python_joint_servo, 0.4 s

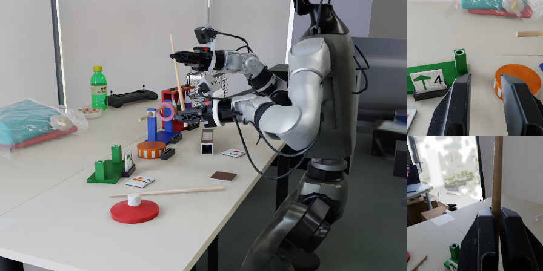R joints -40 -16 12 -20 43 38 6, 351 41 254, 62 77 15, 78 -61 -10, 5. L joints 2 57 -26 -47 -49 9 51, 287 153 129, 98 -1 -18, -1 -100 0, 21. Camera -159 1178 400, 34 -90 -27, -93 -35 0
right.servo_j([-0.707, -0.280, 0.216, -0.357, 0.750, 0.662, 0.108])
right.gripper.move(0.005)
left.servo_j([0.033, 1.000, -0.459, -0.822, -0.861, 0.151, 0.895])
left.gripper.move(0.021)

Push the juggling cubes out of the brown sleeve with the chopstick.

right.servo_j([-0.648, -0.246, 0.268, -0.324, 0.732, 0.557, 0.199])
right.gripper.move(0.000)
left.servo_j([0.030, 1.002, -0.466, -0.820, -0.862, 0.148, 0.898])
left.gripper.move(0.022)
